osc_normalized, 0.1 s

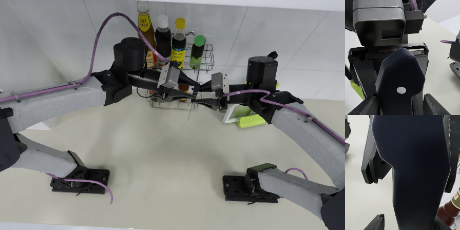R 217 -81 285, 6 98 -21, 94 1 34, 32. L 204 -62 326, -14 -98 -11, -93 17 -34, 33. Camera -110 -12 716, 51 0 -86, 4 -100 3

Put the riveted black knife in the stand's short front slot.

[0.000, 0.000, 0.000, 0.003, -0.003, 0.002, 1.00, 0.000, 0.003, -0.001, 0.002, 0.003, -0.003, 1.00]
